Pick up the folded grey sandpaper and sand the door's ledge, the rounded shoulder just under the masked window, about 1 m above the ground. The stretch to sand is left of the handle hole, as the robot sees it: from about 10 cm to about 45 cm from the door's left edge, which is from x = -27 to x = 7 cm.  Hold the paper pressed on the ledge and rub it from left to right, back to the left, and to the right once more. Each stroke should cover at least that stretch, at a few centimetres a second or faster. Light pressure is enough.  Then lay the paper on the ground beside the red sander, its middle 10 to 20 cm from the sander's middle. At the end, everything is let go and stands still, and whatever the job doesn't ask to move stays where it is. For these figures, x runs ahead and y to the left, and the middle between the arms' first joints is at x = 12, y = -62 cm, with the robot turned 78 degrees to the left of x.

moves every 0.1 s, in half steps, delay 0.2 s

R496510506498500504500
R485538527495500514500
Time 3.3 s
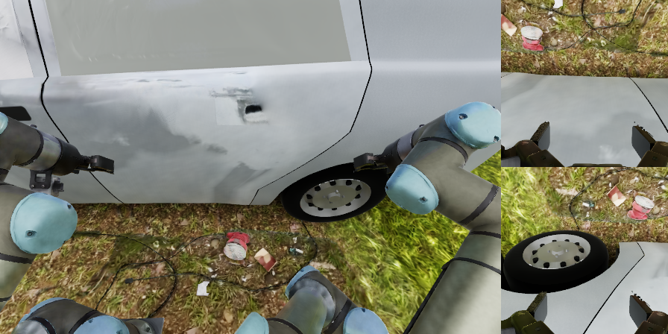C550 R587628359498589546400498501088 L395627354500589546400501498087

R466578552489500531500
R443620571482500547500
R415654578475502559500
R387680573465504566500
R358698556455506568500
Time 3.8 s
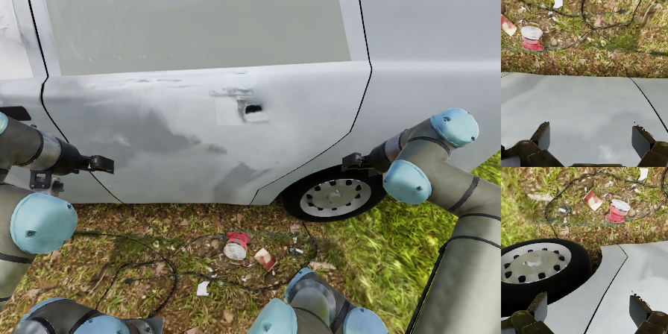C550 R580644368479590538403476503088 L395627354500589546400501498087

R335704529445508567500
R320702500439510563500
R316688470434512555500
R325668446434512547500
R343642429436510537500
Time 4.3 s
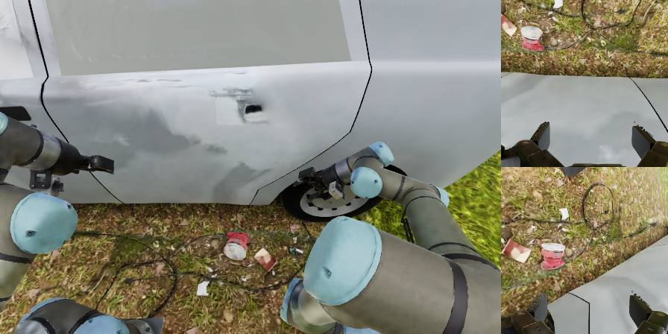C550 R545690376435576506428436528088 L395627354500589546400501498087

R369614426443508529500
R401582436455506520500
R440548457472504511500
R475520481488502505500
R494504496
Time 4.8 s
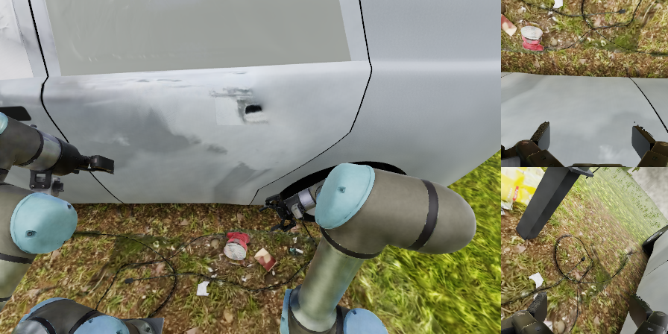C550 R514718361418554482447440561088 L395627354500589546400501498087

hold
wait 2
R498508502500496498500
R488528503498490492500
R474560505497482484500
R458594510495474474500
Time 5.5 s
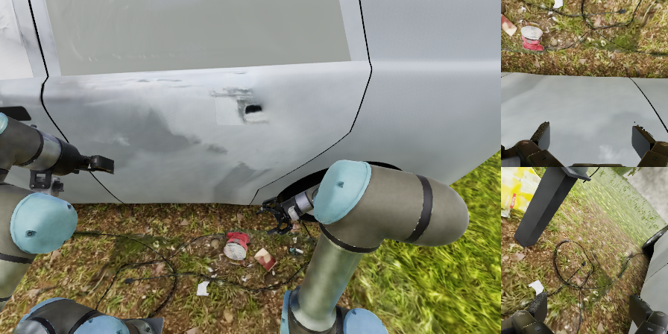C550 R511720360418553480447442562088 L395627354500589546400501498087

R443628513496466466500
R427658515500462458500
R408684512506462452500
R392706507512464449500
R376722496518466449500
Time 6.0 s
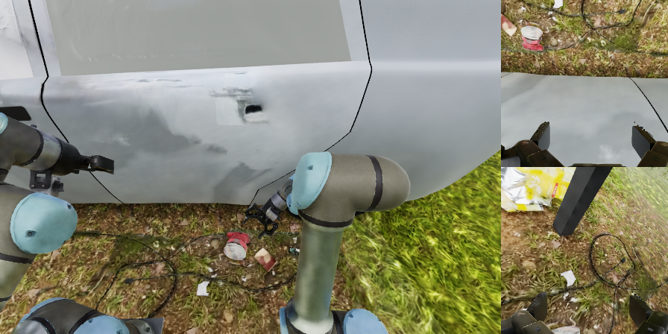C550 R499747363441571462422460547088 L395627354500589546400501498087

R365730482526468451500
R358730466532472455500
R362724448536476462500
R371710432539482470500
R386688419539484476500
